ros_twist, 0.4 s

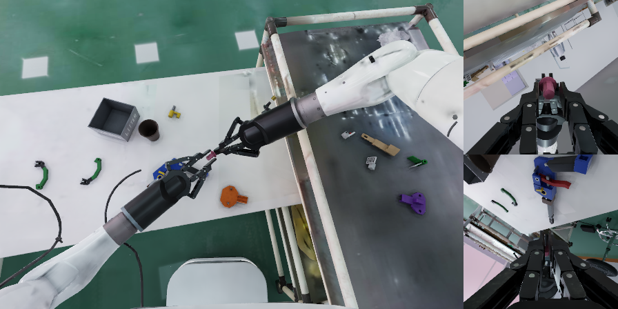R 350 2 210, -14 75 -65, -70 -54 -48, 5. L 330 26 216, 68 -71 -19, 70 54 48, 24. Camera 138 0 809, 32 -6 -95, -2 -100 5

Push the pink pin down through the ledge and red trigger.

right_twist: {linear: {x: 0.000, y: 0.001, z: 0.001}, angular: {x: 0.00, y: 0.00, z: 0.00}}
right_gripper: {position: 0.000}
left_twist: {linear: {x: 0.001, y: -0.002, z: -0.001}, angular: {x: 0.00, y: -0.01, z: 0.00}}
left_gripper: {position: 0.000}
